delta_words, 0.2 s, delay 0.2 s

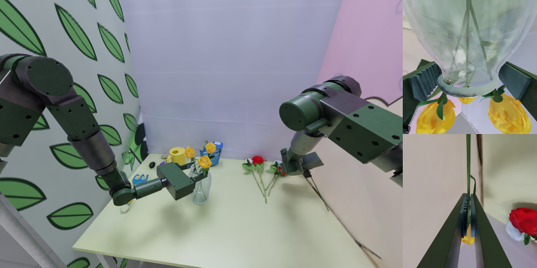R 548 468 563, 71 61 34, -70 65 30, 4. L -12 379 463, 77 15 62, -62 0 78, 77. Base. Camera 557, 0 42 91, 100 0 0

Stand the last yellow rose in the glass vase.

R left 52 up 75 near 16 tipaway 9 ccw 5 tipleft 13 close 4 L right 0 tipaway 0 close 12 B500500500
